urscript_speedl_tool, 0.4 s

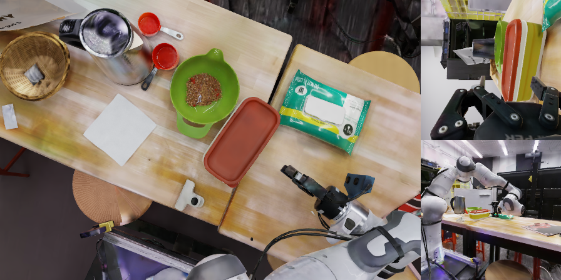R 193 879 -37, -79 8 61, 9 100 -3, 80. Camera 991, 0 100 4, 100 0 0

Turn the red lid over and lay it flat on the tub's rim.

speedl(in_tool([0.000, 0.000, 0.000, -0.01, 0.00, -0.01]), a=5)
rq_move(0)
